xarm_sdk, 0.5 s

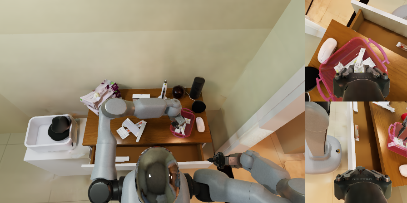R 178 -344 62, 26 46 -85, 96 -8 25, 0. L 414 -208 42, 0 -31 -95, -50 83 -27, 30. Camera -100 25 1240, 52 -3 -85, -5 -100 1
right.set_servo_cartesian([178.1, -344.5, 61.6, 163.4, -27.8, 93.1])
right.set_gripper_position(0)
left.set_servo_cartesian([413.5, -207.7, 42.5, -164.4, -8.9, -151.5])
left.set_gripper_position(247)

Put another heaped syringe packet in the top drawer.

right.set_servo_cartesian([178.1, -344.5, 61.6, 163.4, -27.8, 93.2])
right.set_gripper_position(3)
left.set_servo_cartesian([417.1, -170.5, 116.6, -165.5, -7.3, -156.9])
left.set_gripper_position(322)
